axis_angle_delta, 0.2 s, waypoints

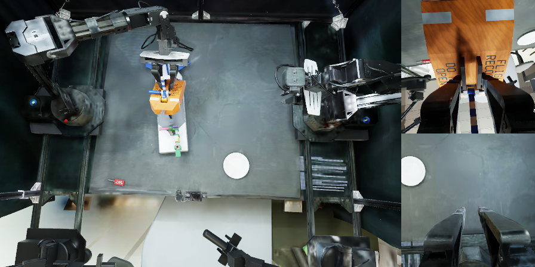R -4 -262 257, 0 48 -88, 100 0 0, 17. L 51 105 189, -67 -2 -75, -7 -99 9, 24. Camera -248 -16 963, 18 0 -98, 3 -100 0

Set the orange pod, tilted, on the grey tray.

right position: 0.0 0.0 0.0; gripper: 1.6
left position: 0.1 0.7 -0.6; rotation: 0.39 0.31 0.86 10.6; gripper: 0.0
